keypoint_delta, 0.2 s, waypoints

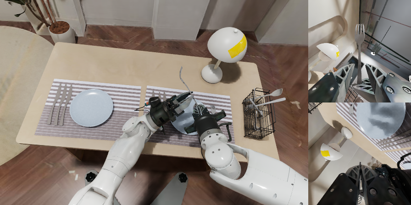R 222 633 337, -6 41 91, -82 50 -28, 4. L 187 600 355, 76 -54 36, -2 -57 -82, 29. Camera 849, 8 88 48, 100 -9 0

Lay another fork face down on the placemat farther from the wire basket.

R500500500496502499504497501 L504498501501516524500483476
